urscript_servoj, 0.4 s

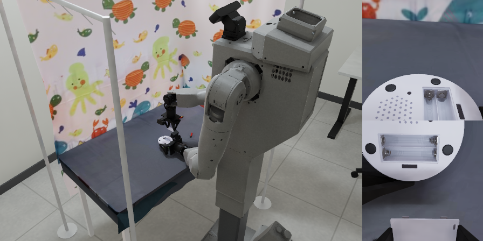R joints -22 -27 38 79 51 -32 82, 554 -180 93, -2 1 -100, 100 -9 -2, 49. L joints 9 2 -53 -53 15 -28 -36, 540 -108 38, 98 -15 -11, -14 -99 2, 89. Torso joints -135. Base. Camera -483 1163 1309, 48 -67 -56, -81 -58 0
servoj([-0.3824, -0.4647, 0.6695, 1.3742, 0.8876, -0.5590, 1.4275]) # right
rq_move(116) # right
servoj([0.1529, 0.0273, -0.9247, -0.9296, 0.2667, -0.4882, -0.6329]) # left
rq_move(4) # left
set_torso([-0.135])
set_base([0.000, 0.000, 0.0000])

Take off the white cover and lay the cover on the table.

servoj([-0.3924, -0.5159, 0.6611, 1.3161, 0.8152, -0.4900, 1.3749]) # right
rq_move(133) # right
rq_move(21) # left
